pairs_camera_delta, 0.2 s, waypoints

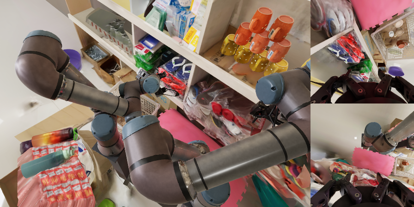R 420 86 725, -1 57 82, -88 -40 27, 88. L -5 -158 1162, 4 -25 97, -90 41 14, 88. Camera 1723, 0 -57 -82

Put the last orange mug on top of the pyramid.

R: position x=+0 y=+0 z=+0 | L: position x=-6 y=-9 z=+38 rotation rx=-2.6 ry=-4.7 rz=-4.1 grip=-1
